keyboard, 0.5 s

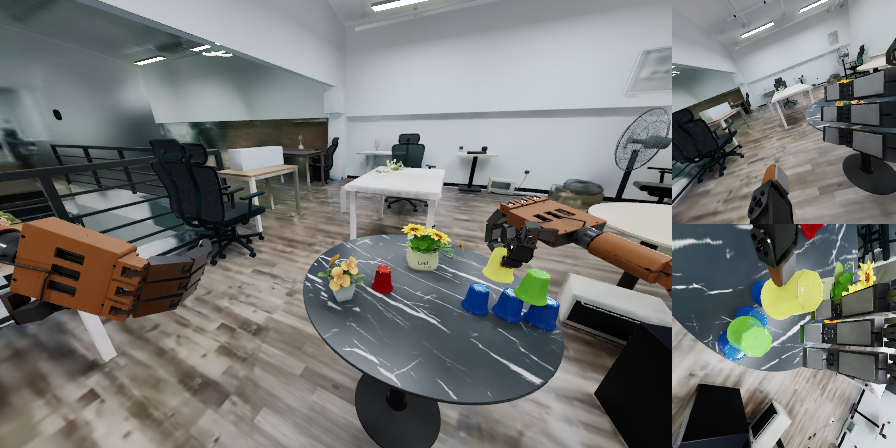R 467 329 546, 1 100 0, -66 1 -75, 41, tips -133 -51 133, -152 -109 128, -115 -126 128, -93 -152 115. L -401 273 420, -26 19 94, 90 -29 31, 87, tips -133 50 136, -179 148 125, -153 175 125, -127 201 113. Base. Camera 515, 0 38 92, 100 1 0

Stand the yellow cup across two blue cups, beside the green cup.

R> a3 f13 s3 x1 L> x1 B 0 0 0.1
